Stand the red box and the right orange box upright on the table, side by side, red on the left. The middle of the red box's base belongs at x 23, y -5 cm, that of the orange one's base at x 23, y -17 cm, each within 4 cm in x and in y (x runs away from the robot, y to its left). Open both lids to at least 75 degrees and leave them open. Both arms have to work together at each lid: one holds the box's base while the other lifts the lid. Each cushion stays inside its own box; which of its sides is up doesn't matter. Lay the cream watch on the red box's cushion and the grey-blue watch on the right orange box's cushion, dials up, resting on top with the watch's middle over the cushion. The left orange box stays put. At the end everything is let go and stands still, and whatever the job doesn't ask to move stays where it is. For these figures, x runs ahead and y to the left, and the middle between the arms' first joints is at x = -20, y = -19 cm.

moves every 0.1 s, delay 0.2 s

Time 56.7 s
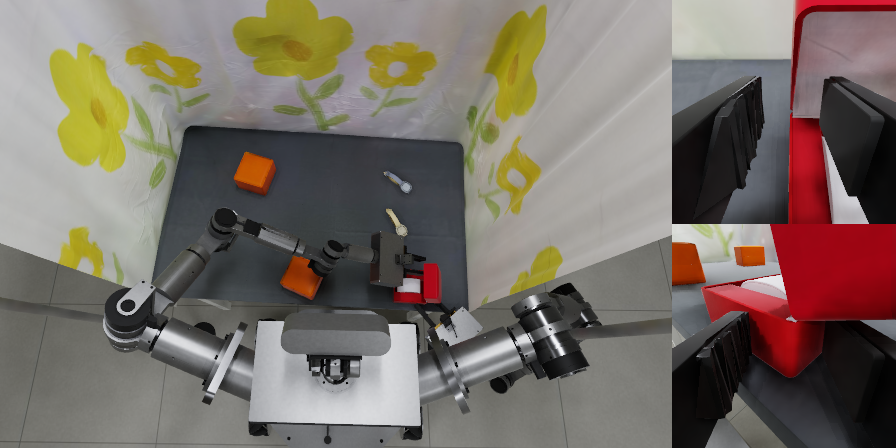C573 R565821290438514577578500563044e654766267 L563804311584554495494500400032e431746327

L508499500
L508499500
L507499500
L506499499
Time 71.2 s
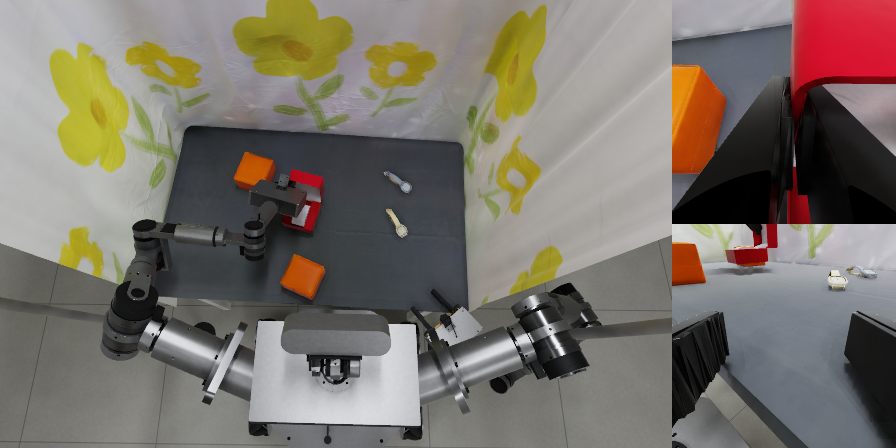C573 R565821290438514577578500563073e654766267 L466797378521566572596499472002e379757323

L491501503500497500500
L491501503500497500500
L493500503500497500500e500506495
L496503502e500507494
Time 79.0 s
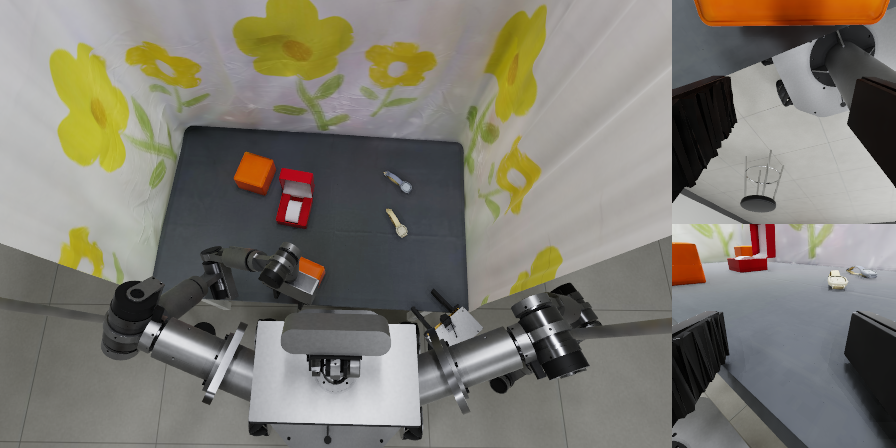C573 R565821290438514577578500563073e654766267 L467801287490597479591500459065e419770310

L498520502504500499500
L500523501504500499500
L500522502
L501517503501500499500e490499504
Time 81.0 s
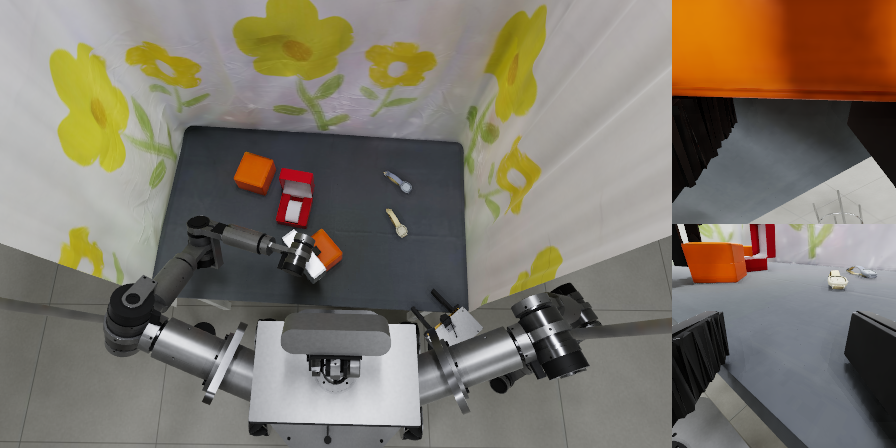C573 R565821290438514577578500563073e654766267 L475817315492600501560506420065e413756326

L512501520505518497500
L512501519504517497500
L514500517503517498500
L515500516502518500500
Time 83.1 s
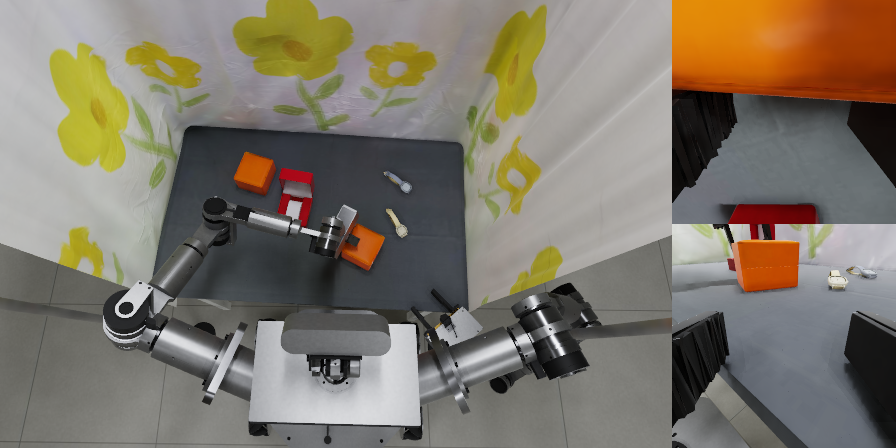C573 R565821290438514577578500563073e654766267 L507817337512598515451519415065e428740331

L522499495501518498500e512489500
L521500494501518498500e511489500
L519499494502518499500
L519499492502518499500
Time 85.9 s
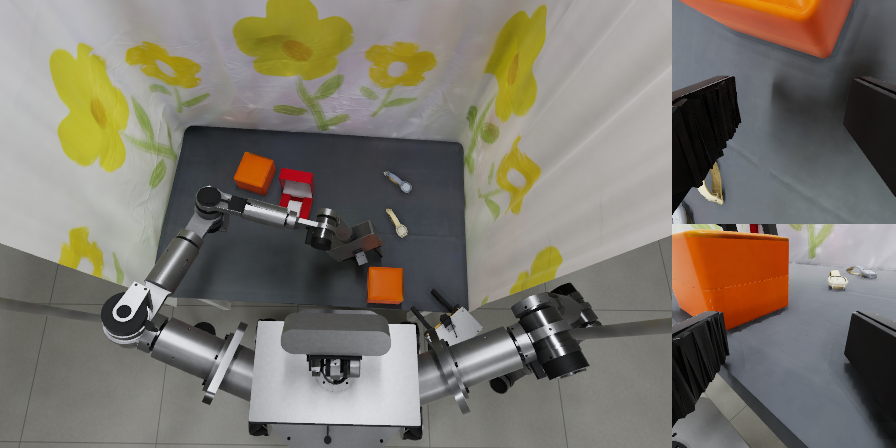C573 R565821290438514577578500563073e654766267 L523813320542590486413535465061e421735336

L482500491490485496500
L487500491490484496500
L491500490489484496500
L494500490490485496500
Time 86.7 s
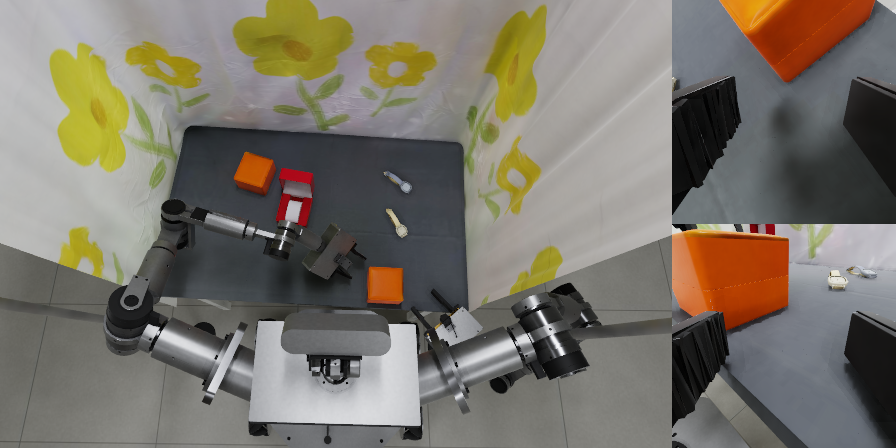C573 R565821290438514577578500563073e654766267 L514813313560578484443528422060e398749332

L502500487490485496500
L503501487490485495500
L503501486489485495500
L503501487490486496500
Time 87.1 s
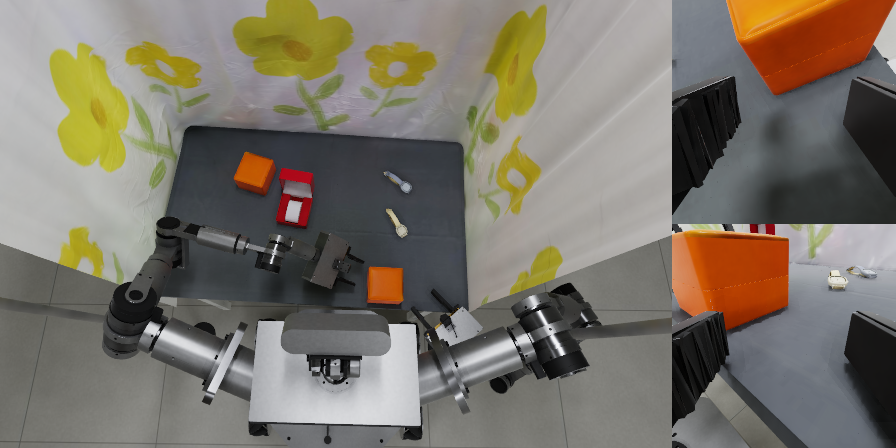C573 R565821290438514577578500563073e654766267 L515812308568572488465517408060e392759324

L502502487491487497500
L501501489492489497500
L501500492494492497500
L501500495496495498500
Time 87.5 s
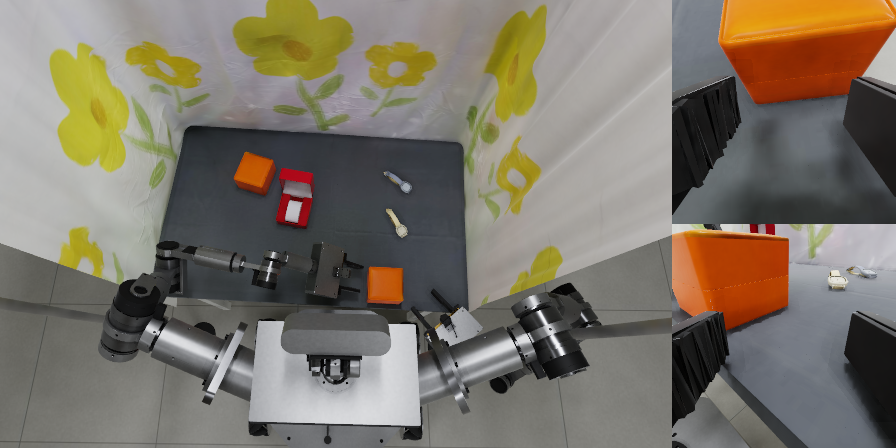C573 R565821290438514577578500563073e654766267 L516812303574567493486505401060e389770312

L501500496498497499500
hold
hold
hold
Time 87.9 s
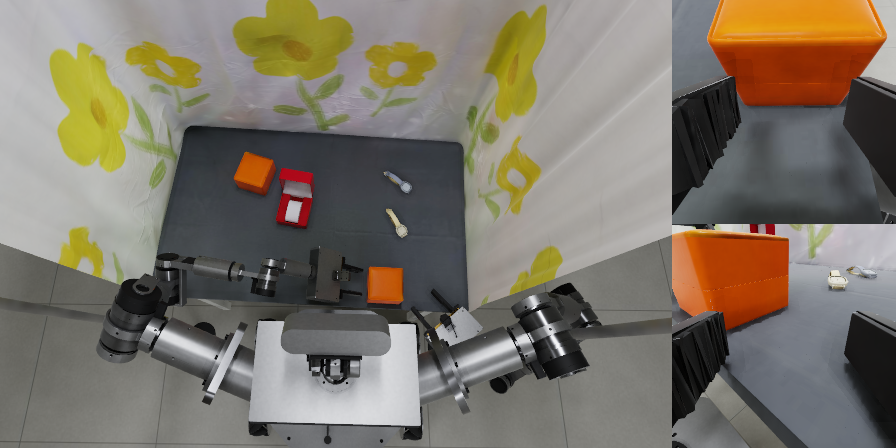C573 R565821290438514577578500563073e654766267 L517812301576564495493500400060e388774306

hold
L502500500
L503500500
L507500499500499499500
L511500498
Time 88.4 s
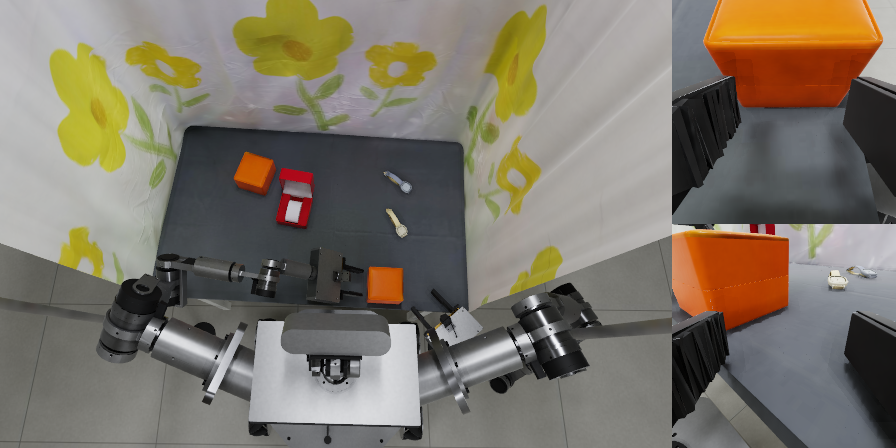C573 R565821290438514577578500563073e654766267 L517812300576564495493500400060e389774305

L514500498499499499500
L516500499
L519500499
L522499499
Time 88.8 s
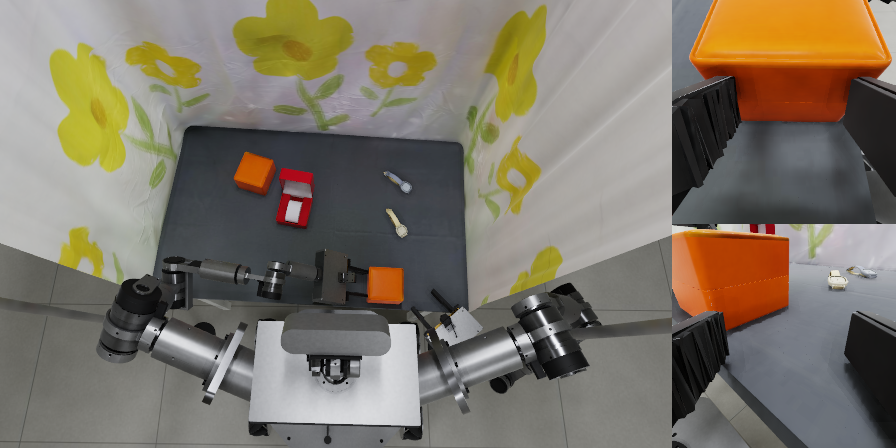C573 R565821290438514577578500563073e654766267 L522813300577564495495499400060e393776304

L523499499500500499500
L524499499
L521500499501501499500
L520499499
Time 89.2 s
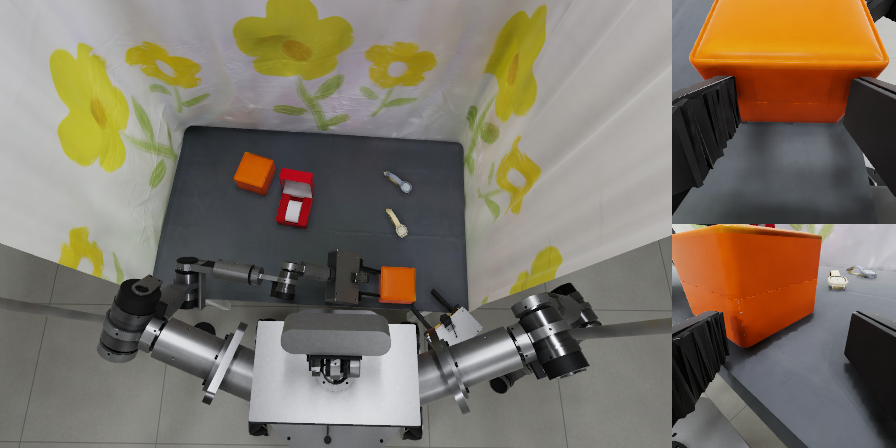C573 R565821290438514577578500563073e654766267 L531812300578563496495499400060e402776304

L516500500e514493509
L513500499e511493510
L508500500
L505499500
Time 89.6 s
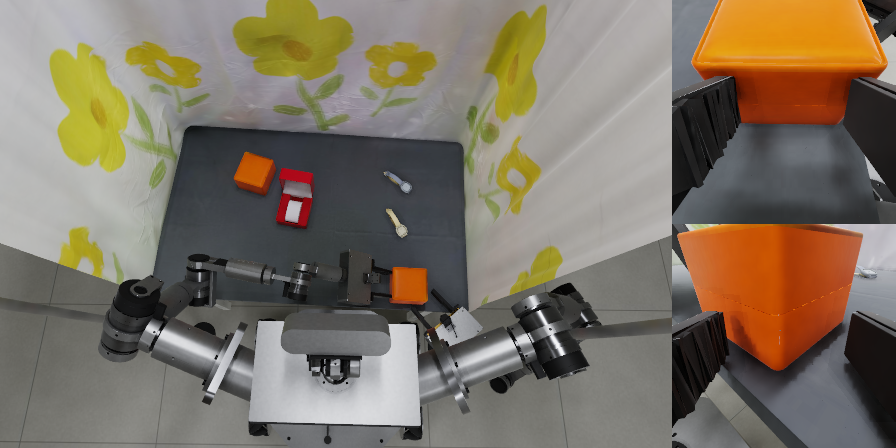C573 R565821290438514577578500563073e654766267 L539812300578562496494500400060e409775306

L502500500
hold
hold
hold
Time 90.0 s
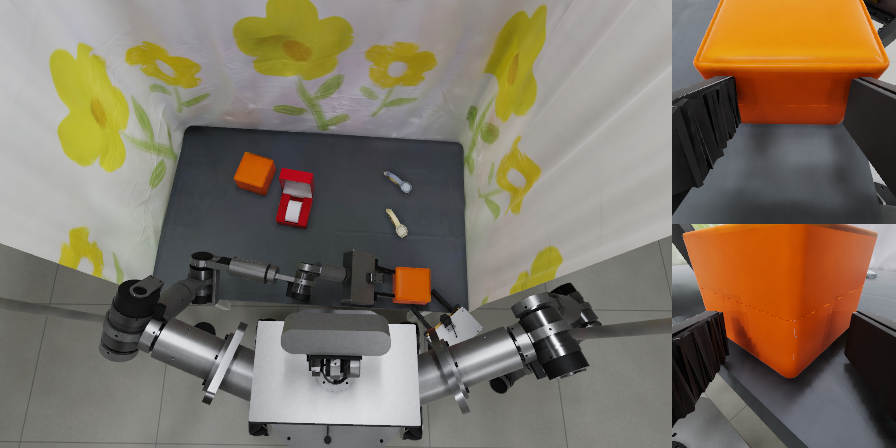C573 R565821290438514577578500563073e654766267 L541812300578562496494501400060e411774307

R500500500500500500495
R500500500500500500495
R500500500500500500495
R500500500500500500495
R500500500500500500495
R500500500500500500495
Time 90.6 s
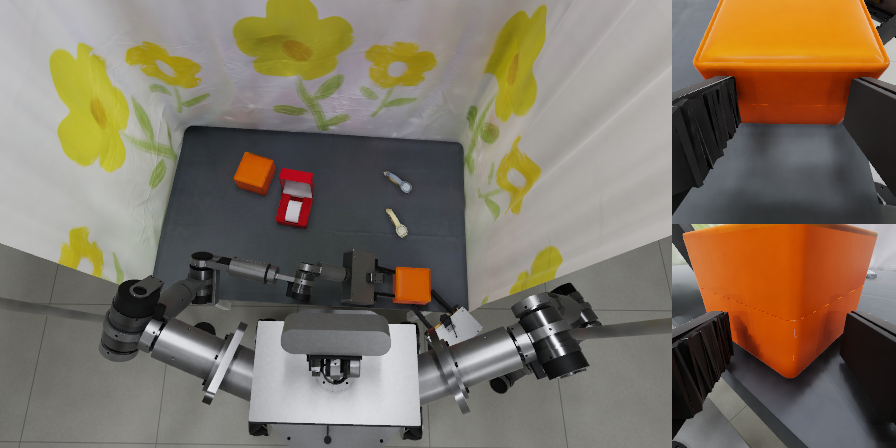C573 R565821290438514577578500563066e654766267 L541812300578562496494501400060e411774307

R500500500500500500495
R500500500500500500495
R500500500500500500495
R500500500500500500495
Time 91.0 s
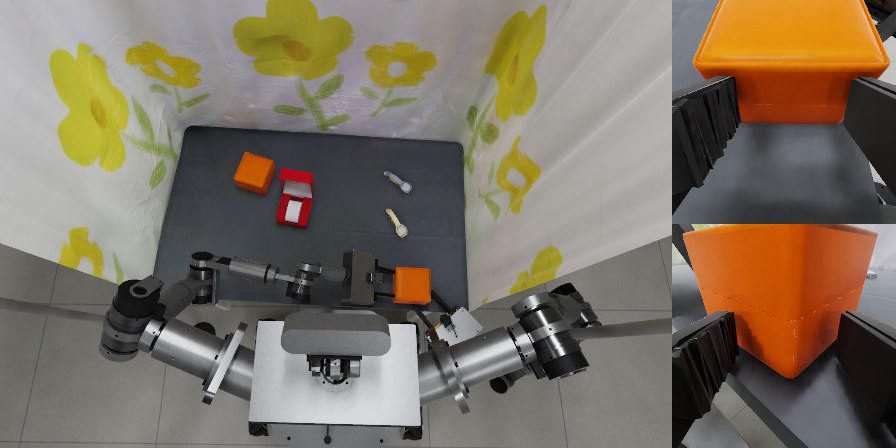C573 R565821290438514577578500563060e654766267 L541812300578562496494501400060e411774307

R500500500500500500495
R500500500500500500495
R500500500500500500495
R500500500500500500495
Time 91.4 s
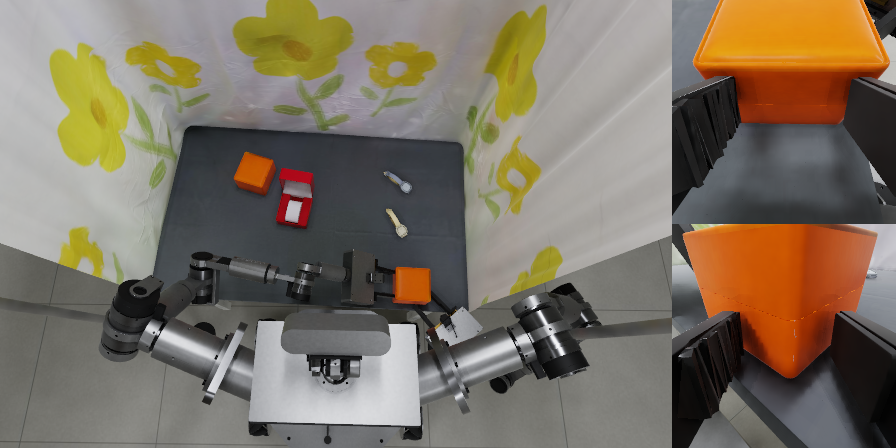C573 R565821290438514577578500563053e654766267 L541812300578562496494501400060e411774307

R500500500500500500495
R500500500500500500495
R500500500500500500495
R500500500500500500495
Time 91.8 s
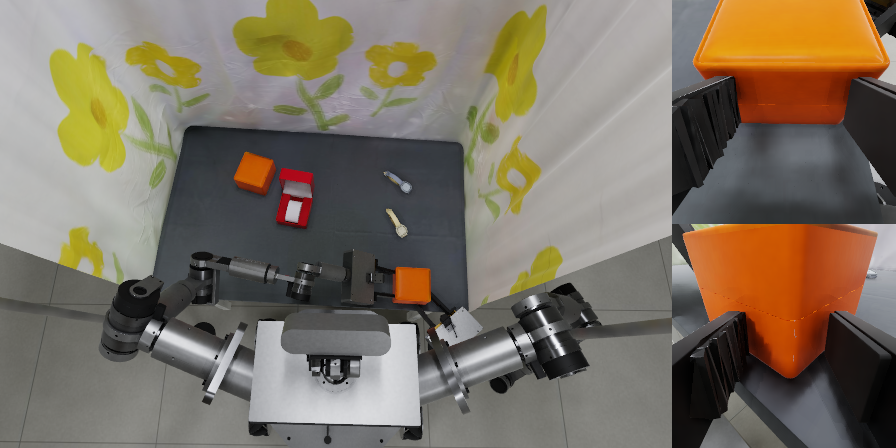C573 R565821290438514577578500563047e654766267 L541812300578562496494501400060e411774307

R500500500500500500495
R500500500500500500495
R500500500500500500495
R500500500500500500509
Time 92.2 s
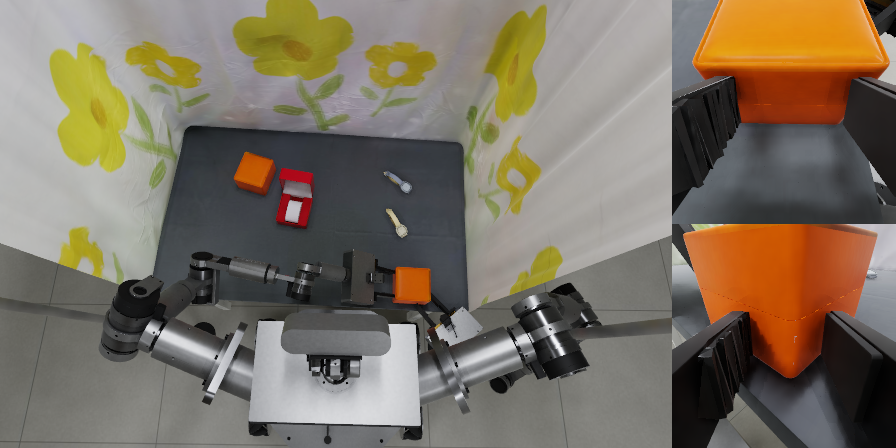C573 R565821290438514577578500563043e654766267 L541812300578562496494501400060e411774307

hold
hold
hold
hold
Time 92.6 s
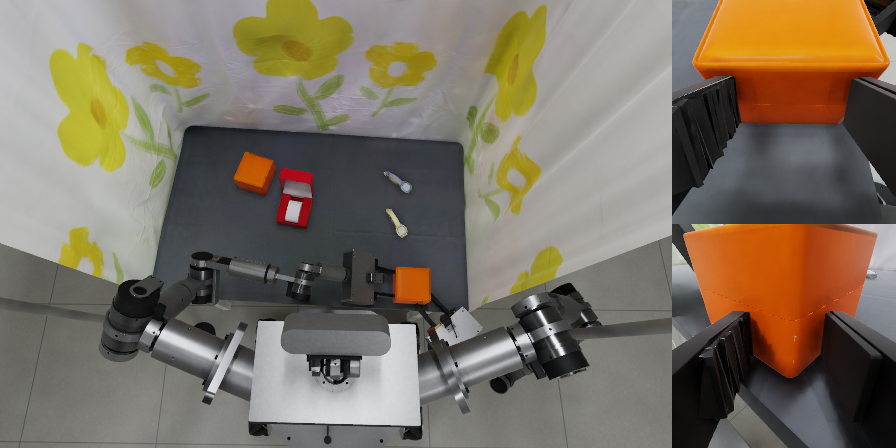C573 R565821290438514577578500563043e654766267 L541812300578562496494501400060e411774307

L501500500
L503500500
L503497500
L502493500500500501500
L503490500499500503500e509488515
L505489500e511485518
L506488500501500502500
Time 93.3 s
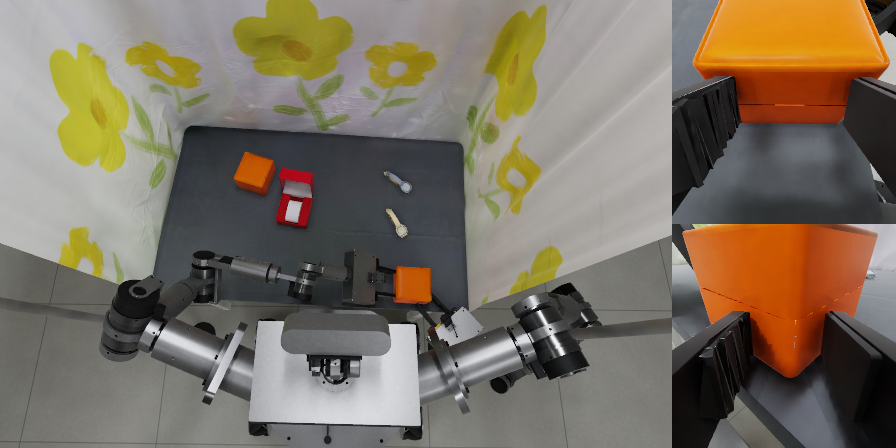C573 R565821290438514577578500563043e654766267 L542811300577564496494500400060e413772308

L506488500501500504500
L507487499500500503500
L508487499500500503500
L508488499500500503500e517479517
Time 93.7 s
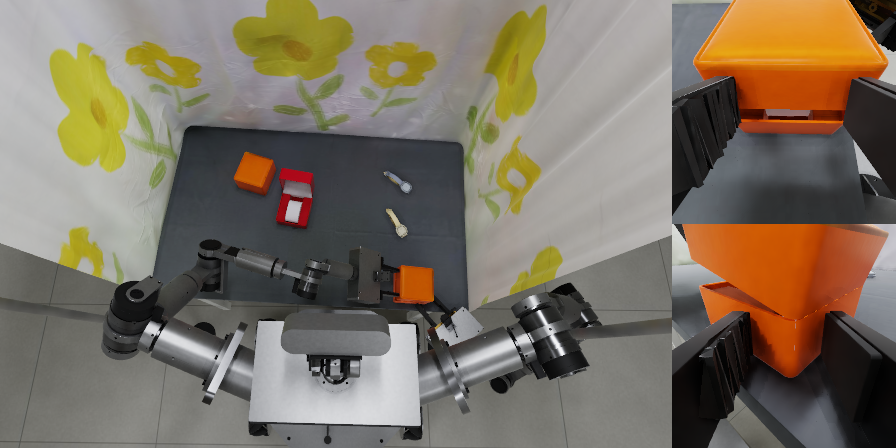C573 R565821290438514577578500563043e654766267 L544806300574567496494500400060e419767314

L509488500500500503500e517476518
L506492502
L507492500500500502500
L509492500500500503500
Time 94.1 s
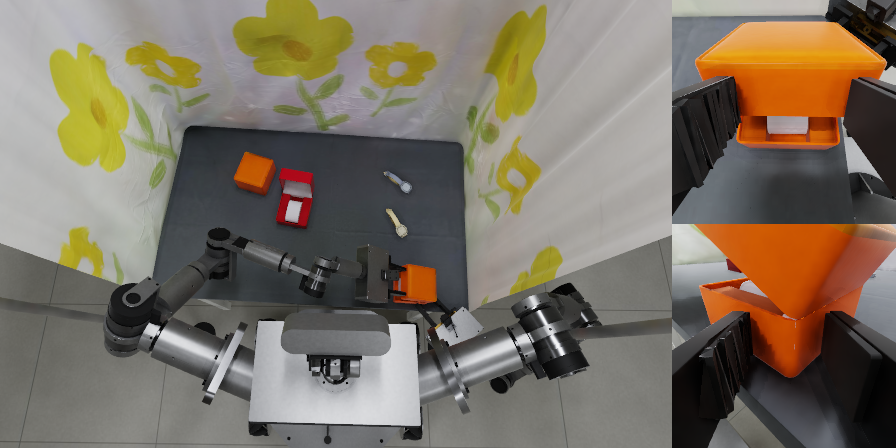C573 R565821290438514577578500563043e654766267 L548801299571570496494501400060e426759319

L507493500e512480511
L507493499500500502500e512478512
L509493500501500503500
L508494500
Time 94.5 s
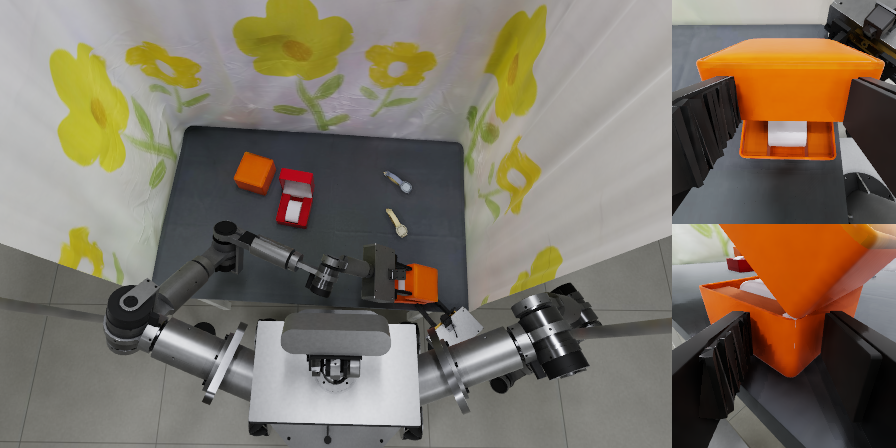C573 R565821290438514577578500563043e654766267 L551798299569572496494500400060e431754321

L507495500e509485506
L510495500e511481507
L511493501
L511491500
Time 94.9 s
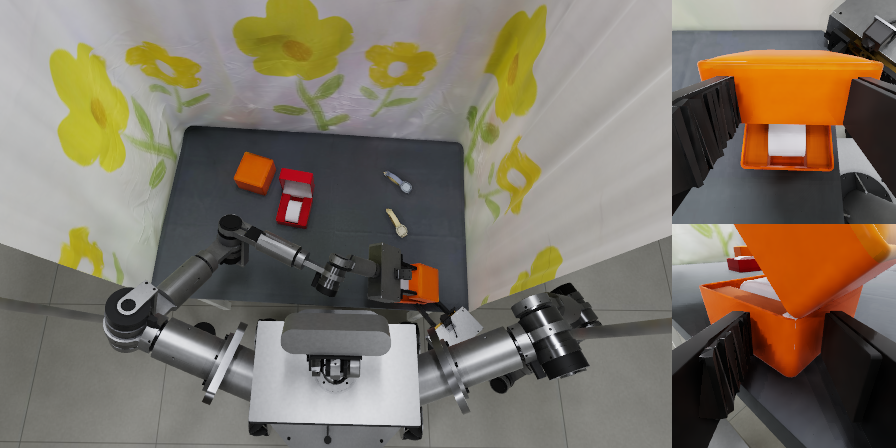C573 R565821290438514577578500563043e654766267 L554795299568574497495500400060e435748323

L506495500
L506495500500500498500
L510494499e506485505
L507496500e506482507
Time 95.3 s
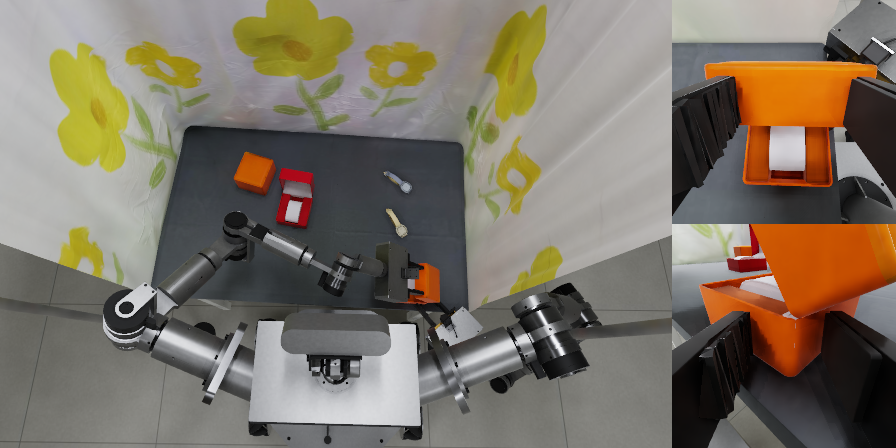C573 R565821290438514577578500563043e654766267 L558792299568573497495500400060e439743324

L504498502
L505498501500500499500
L505497500
L505498500e504487504
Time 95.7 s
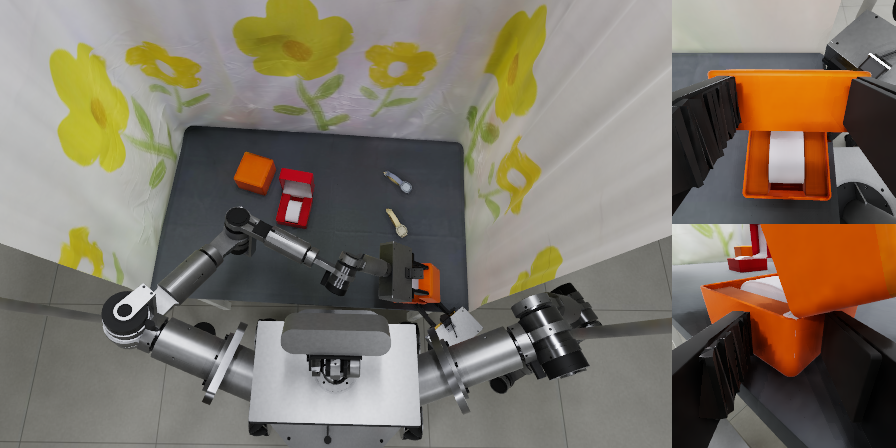C573 R565821290438514577578500563043e654766267 L561791299569572496495500400060e441739325

L504498500e504485505
L503498501501500499500
L504499501
L503499500
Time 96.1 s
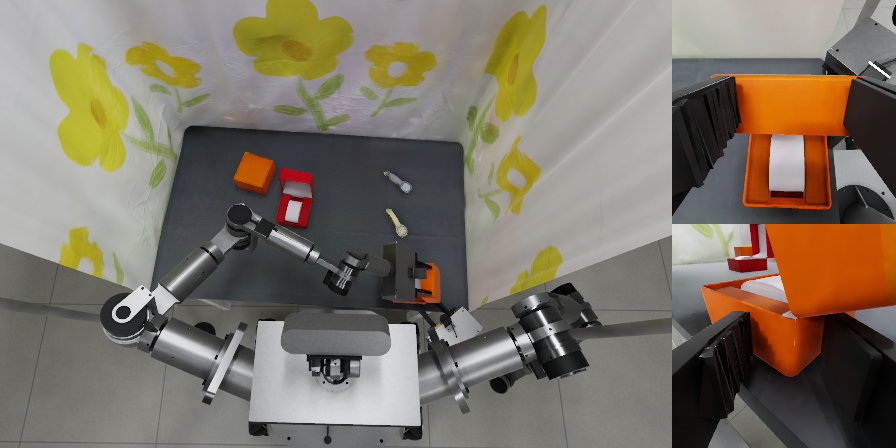C573 R565821290438514577578500563043e654766267 L563790298570572496494500400060e443735325

L503499500e503488503
L503499500e503486504
L502499501
L502499500
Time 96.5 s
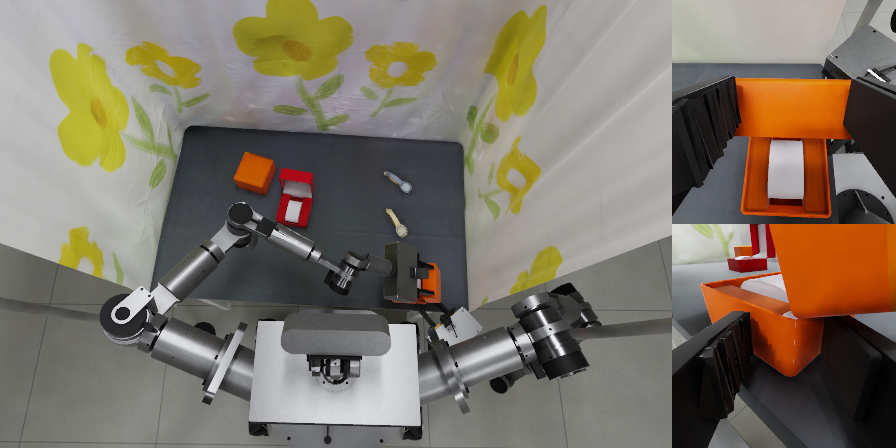C573 R565821290438514577578500563043e654766267 L564789298570571496495500400060e444733325

L502500500
L502500500
L502499500500500499500e501490503
L502499500e502488503
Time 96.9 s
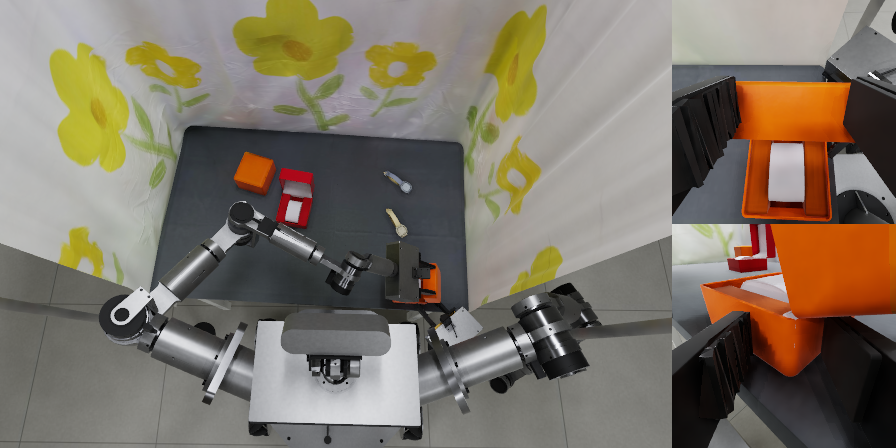C573 R565821290438514577578500563043e654766267 L565789298570571496495500400060e445731325

L501501501
L502499501
L502500500
L502500500
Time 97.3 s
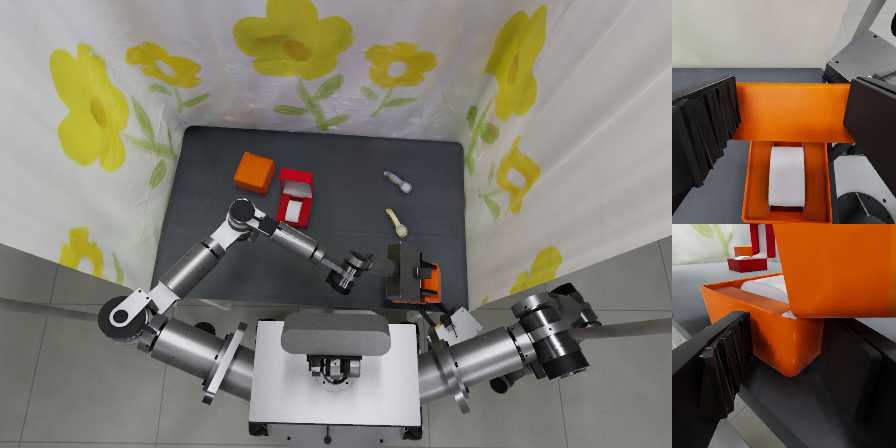C573 R565821290438514577578500563043e654766267 L566789298571570496495500400060e446729326

L502499500e502491501
L502499500e502490502
hold
hold
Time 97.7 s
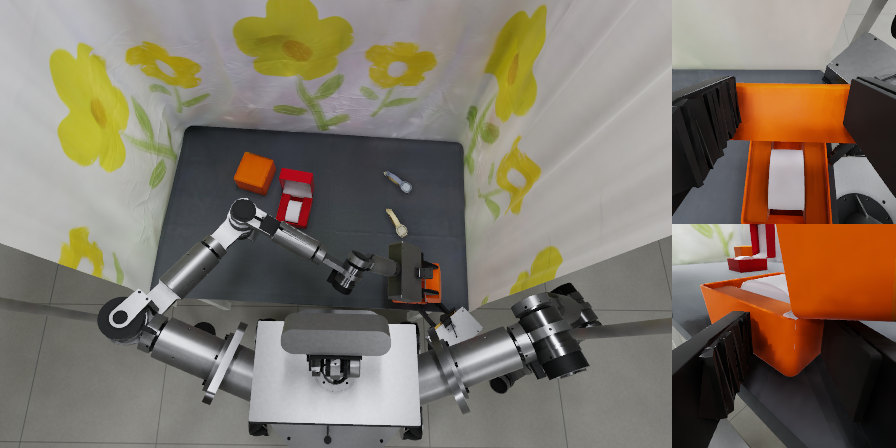C573 R565821290438514577578500563043e654766267 L567789298571570496495500400060e447727326

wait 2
L498498501500500499500
L497496501
L491494503500500498494
L486493506500500497494
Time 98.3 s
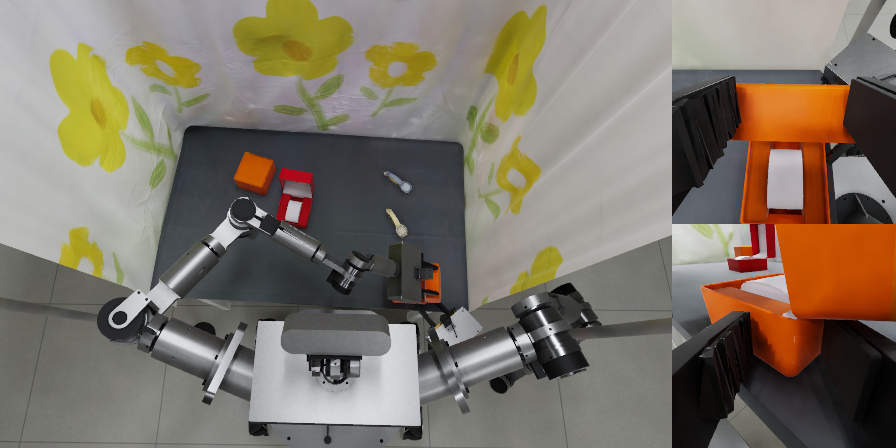C573 R565821290438514577578500563043e654766267 L567788298571570496494500400060e446727326

L478500507499500495489
L472505511499500493489e459521515
L479518515499500493489e463528507
L490527517500500493489
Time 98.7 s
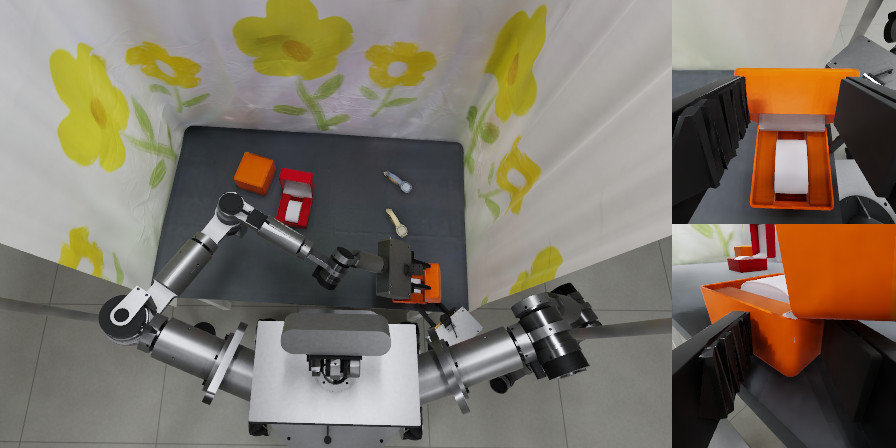C573 R565821290438514577578500563043e654766267 L560786301576565496494500400048e437731330

L499530517500499494490
L505530515499499495493
L506525512499500496500
L505520508500500497500
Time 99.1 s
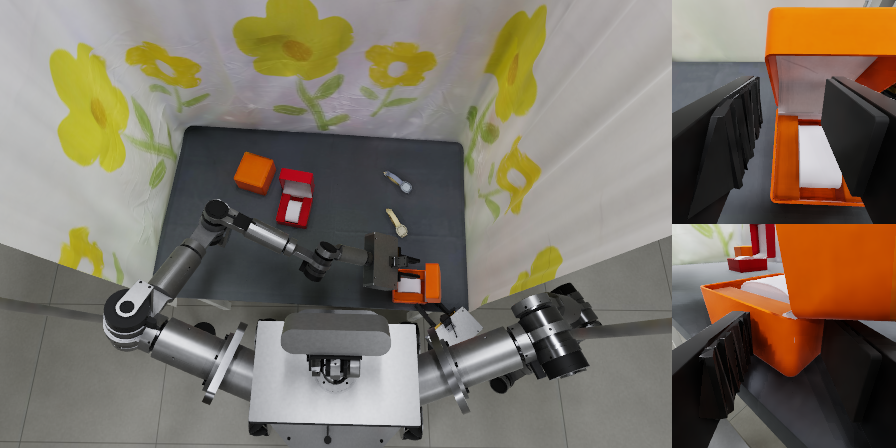C573 R565821290438514577578500563043e654766267 L557796308582557496495500400034e426743330

L503513506
L502507503
L501503501
hold
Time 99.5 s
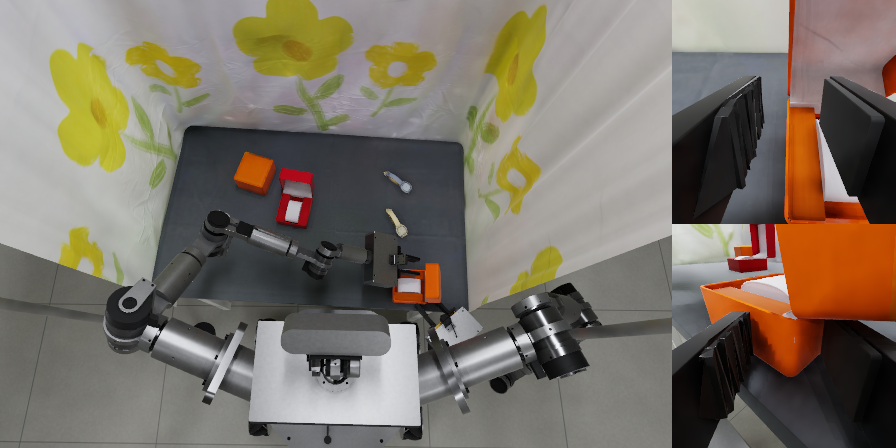C573 R565821290438514577578500563043e654766267 L559804311584554495495499400032e425750326

hold
hold
L506500500
L511499500
L512498499
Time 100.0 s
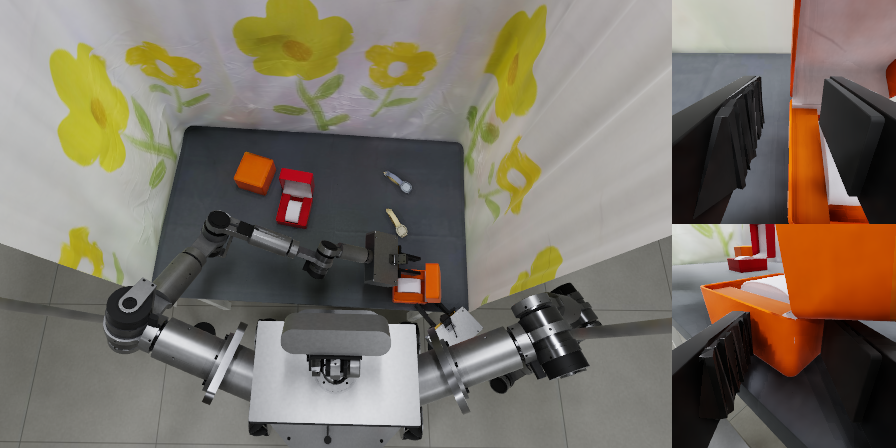C573 R565821290438514577578500563043e654766267 L560804312584554495495500400032e426750326

L511498499
L509498499
L508499499
L508499500
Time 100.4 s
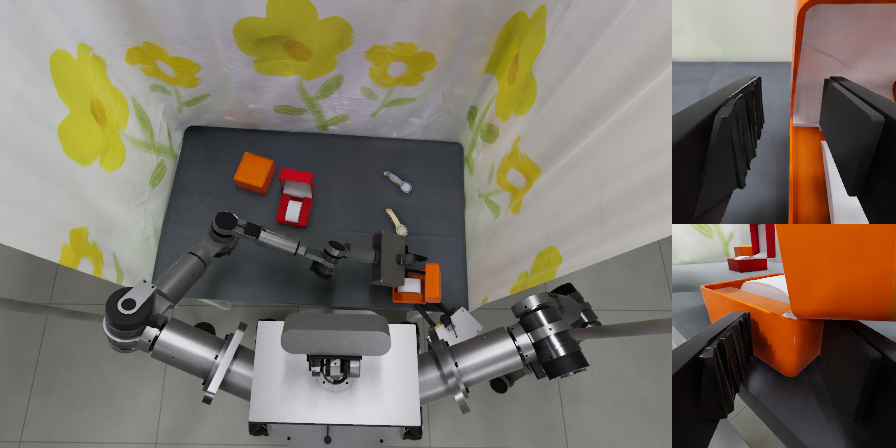C573 R565821290438514577578500563043e654766267 L564804311584553495494500400032e431748325

L507499500
L506499500
L506499500
L505500500
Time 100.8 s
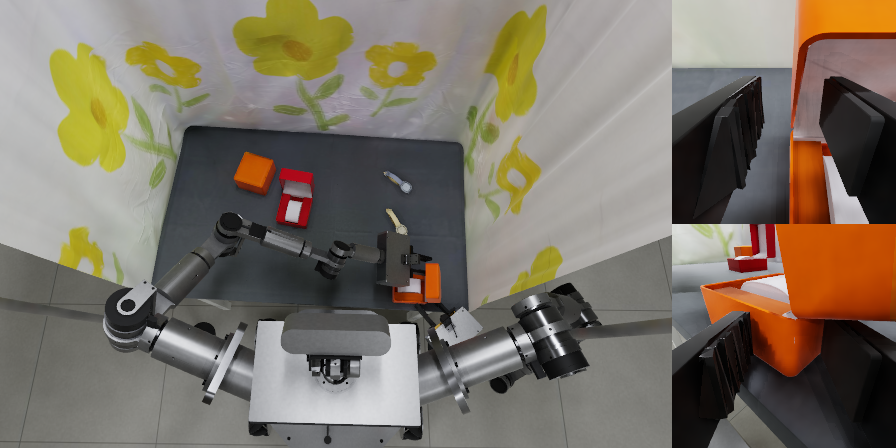C573 R565821290438514577578500563043e654766267 L567803311584553495494500400032e434747324

L505500499
L504499499
L503499500
L503499500
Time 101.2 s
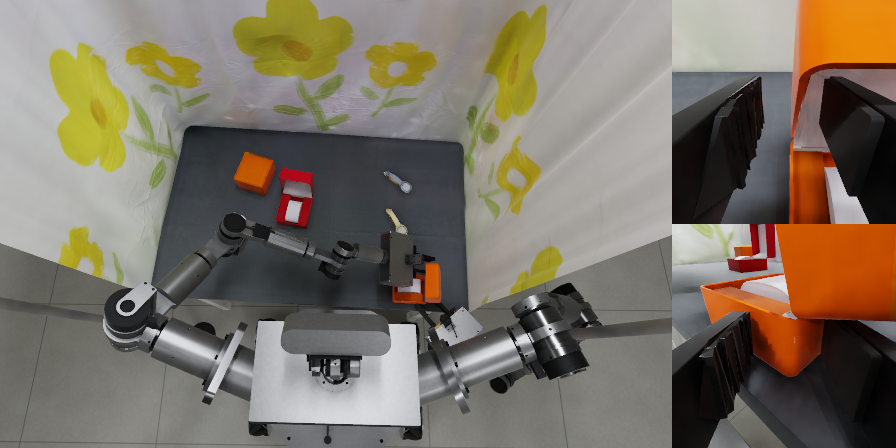C573 R565821290438514577578500563043e654766267 L570803311584553495494501400032e437746323

L503500500
L503500500
L503499500
L503499500
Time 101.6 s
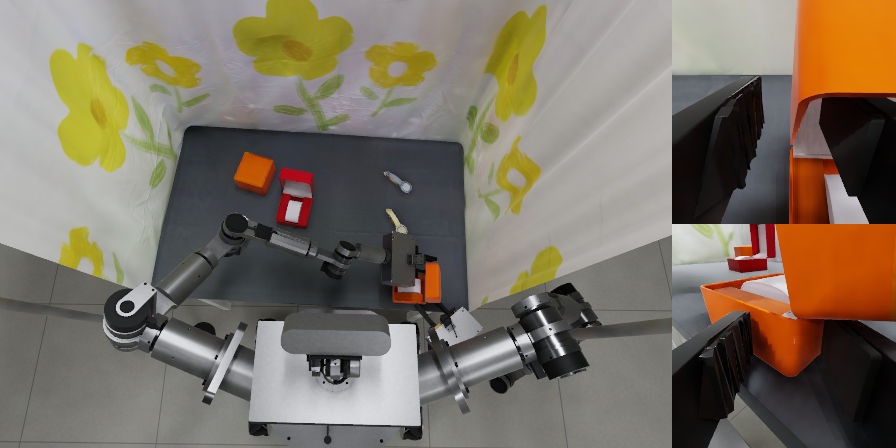C573 R565821290438514577578500563043e654766267 L571803311584553495494501400032e438745323

hold
L502500500
L502500499
L502500500
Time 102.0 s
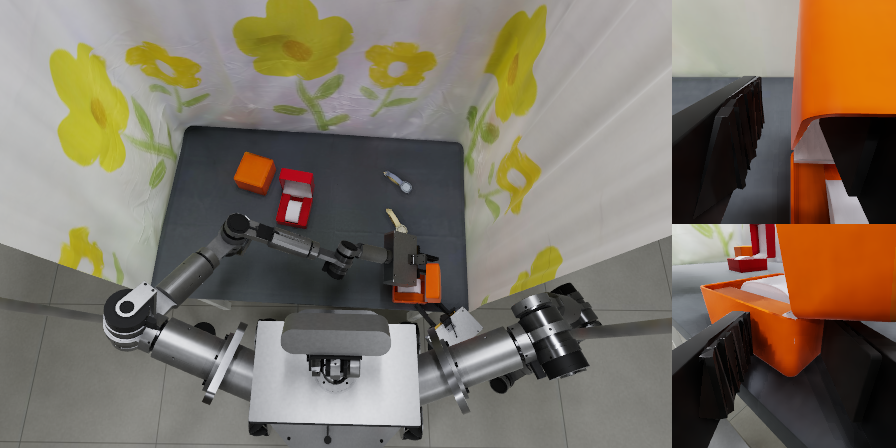C573 R565821290438514577578500563043e654766267 L572803311584553495494501400032e439745323

L502500500e504494501
L502500500
L502501501
L502501500
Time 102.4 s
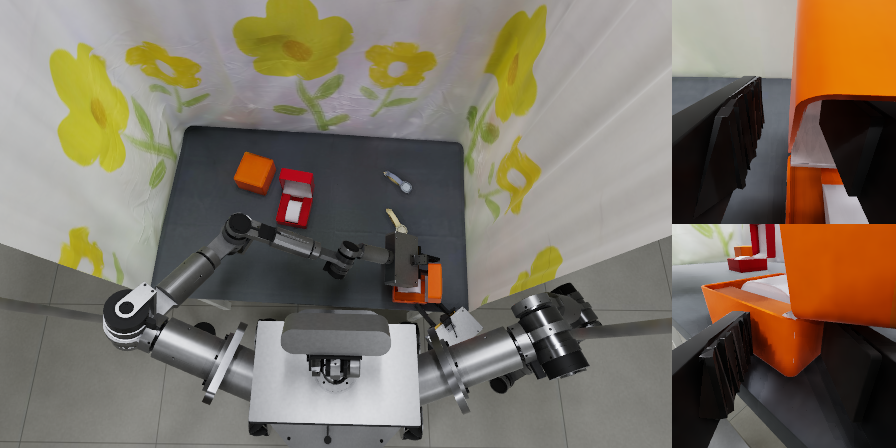C573 R565821290438514577578500563043e654766267 L573803310584554495495499400032e440744323

L502500500
L502500500
hold
hold
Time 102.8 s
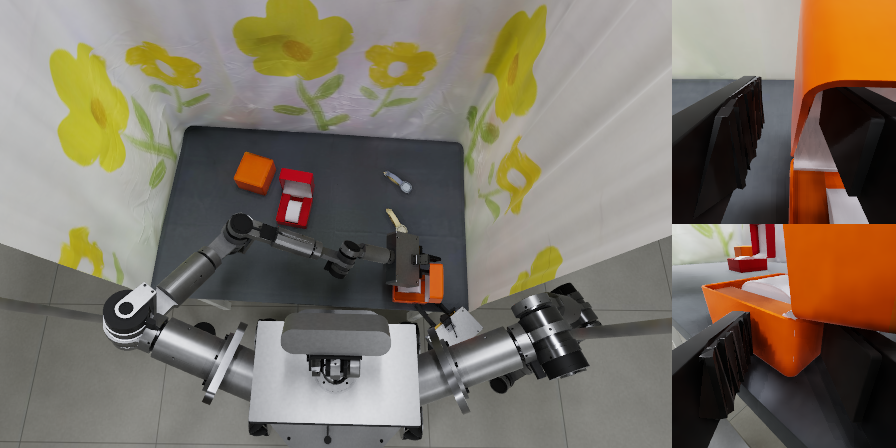C573 R565821290438514577578500563043e654766267 L574803311584553495495500400032e441743322

hold
hold
R500500500500500500530 L500500500500500500494
R500500500500500500530 L500500500500500500494
R500500500500500500507 L500500500500500500489
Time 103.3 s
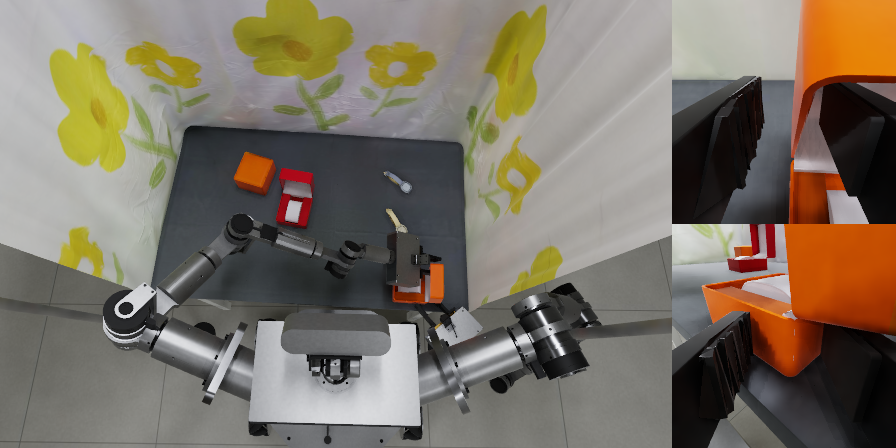C573 R565821290438514577578500563054e654766267 L574803311584553495494500400031e441743322

L500500500500500500489
L500500500500500500489
L500500500500500500490
L500500500500500500493
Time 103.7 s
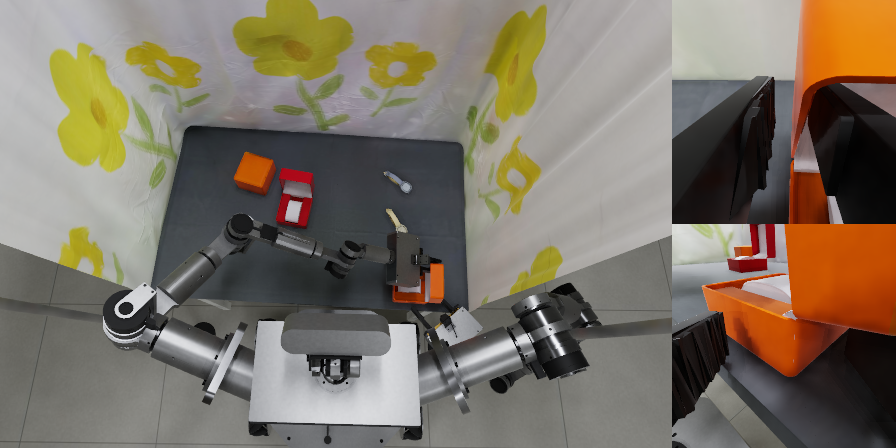C573 R565821290438514577578500563073e654766267 L574803311584553495494500400016e442743322

L500500500500500500494
L500500500500500500495
hold
hold
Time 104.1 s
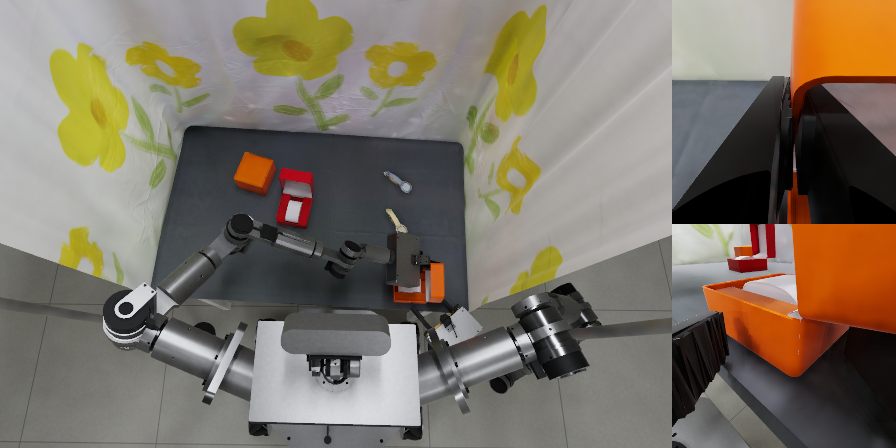C573 R565821290438514577578500563073e654766267 L574803311584553495494500400002e441743322

hold
L500501500500500500504
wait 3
L498494501
L496489502
L494489503
L492490506
L491491506
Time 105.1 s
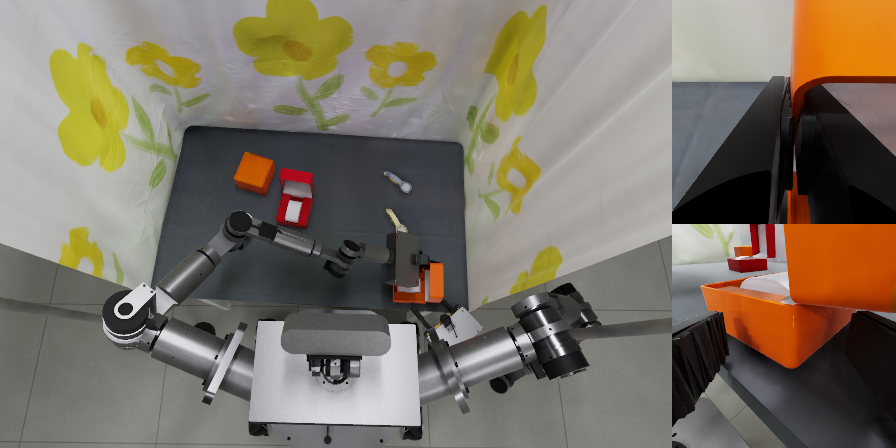C573 R565821290438514577578500563073e654766267 L573801311584554495494501400002e440741324

L493493505
L493494505
L491493506
L490493506
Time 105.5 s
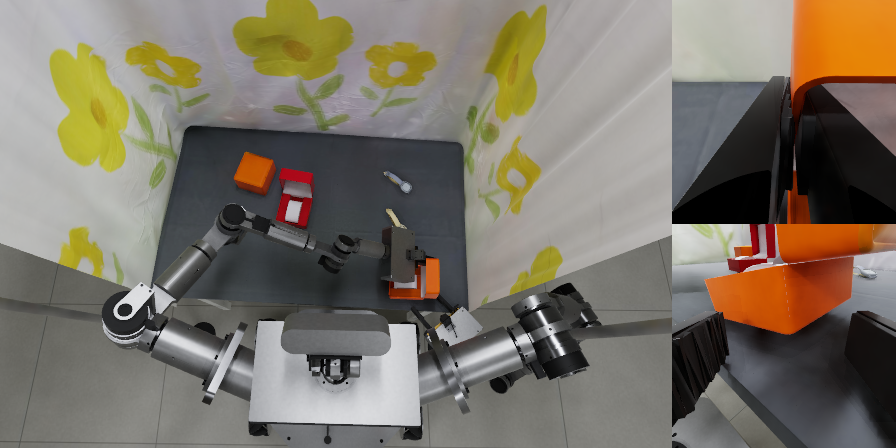C573 R565821290438514577578500563073e654766267 L569798313584554495494501400002e437739327

L490493506
L494495504
L499498502
hold
